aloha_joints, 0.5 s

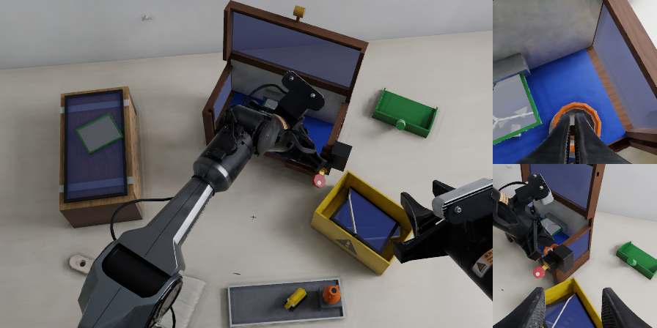R joints 15 45 -35 0 25 0, 262 -236 274, 85 22 -48, 24 -97 -1, 41. L joints -38 146 -133 -12 49 19, 470 -119 97, 36 -46 -81, -79 -61 0, 4. Camera 4 33 950, 44 -6 -89, -13 -99 0
[-0.655, 2.546, -2.315, -0.209, 0.854, 0.324, 0.04, 0.253, 0.786, -0.611, 0.008, 0.436, -0.004, 0.42]

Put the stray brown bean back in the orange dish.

[-0.656, 2.549, -2.295, -0.213, 0.825, 0.326, 0.00, 0.253, 0.786, -0.611, 0.008, 0.436, -0.004, 0.42]
